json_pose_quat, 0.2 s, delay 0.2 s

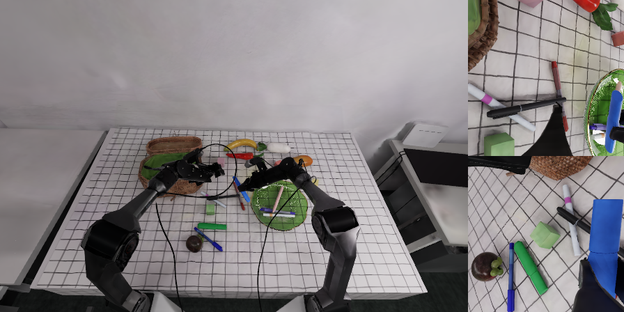R 393 -44 127, 3 72 -69, 66 -54 -53, 22. L 416 67 174, 43 -51 -75, 7 -81 59, 63. Camera -65 10 894, 63 -2 -78, 1 -100 3
{"right": {"position": [0.393, -0.044, 0.127], "rotation": [0.362, -0.863, -0.317, -0.151], "gripper": 0.022}, "left": {"position": [0.416, 0.067, 0.174], "rotation": [0.294, 0.930, 0.099, 0.198], "gripper": 0.063}}

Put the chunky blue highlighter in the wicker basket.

{"right": {"position": [0.401, -0.014, 0.125], "rotation": [0.412, -0.845, -0.296, -0.170], "gripper": 0.003}, "left": {"position": [0.424, 0.048, 0.156], "rotation": [0.304, 0.924, 0.121, 0.198]}}
